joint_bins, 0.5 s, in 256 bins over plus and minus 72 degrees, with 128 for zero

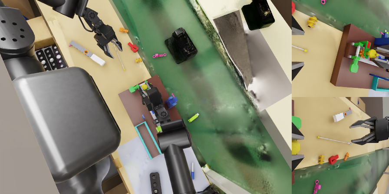R joints -38 -36 85 -105 -33 15 15, 281 106 150, 3 87 -49, 100 -3 0, 27. L joints -57 96 -108 -112 30 -7 -29, 239 334 151, 16 -60 -79, -97 -26 1, 47. Camera 192 -67 973, 8 16 -98, 88 -48 0

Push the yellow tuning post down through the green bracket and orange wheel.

129 129 129 132 129 125 129 36 128 128 128 128 128 128 128 113
